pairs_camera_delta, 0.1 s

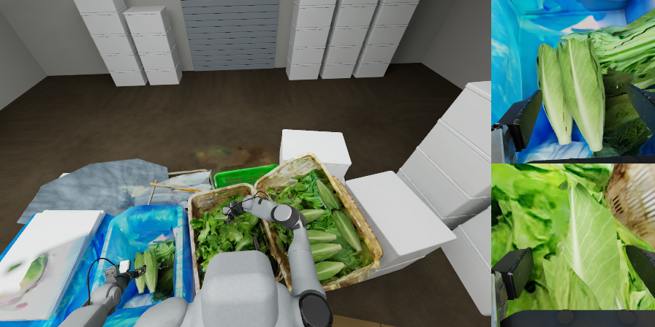R -150 361 1413, -57 41 71, -3 -88 48, 86. L -559 540 1068, -11 14 98, 98 -18 13, 79. Camera 1616, -2 -68 -73

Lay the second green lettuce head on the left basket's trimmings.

R: position x=+3 y=-1 z=+2 rotation rx=+0.1 ry=+0.2 rz=-0.1 grip=+2 | L: position x=+0 y=+0 z=+0 rotation rx=+0.0 ry=+0.1 rz=+0.0 grip=+1
